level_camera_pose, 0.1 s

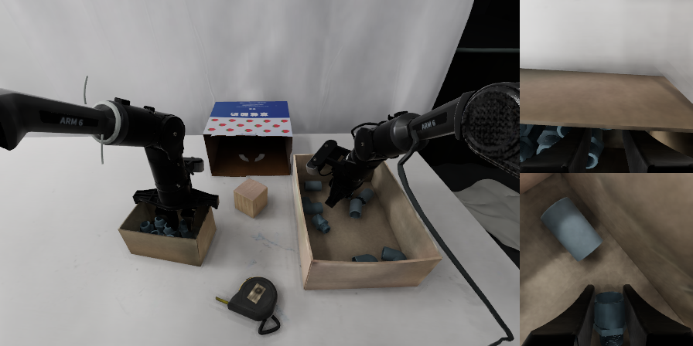R 192 458 497, -6 90 44, 62 -31 72, 24. L -167 435 367, -1 100 -3, 100 1 -10, 26. Camera 482, -1 63 77, 100 1 0
R548614374494590544562469572024 L458609342499600497600501490026

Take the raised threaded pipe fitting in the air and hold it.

R548608373494590544563469571000 L458605341499600497600500490025
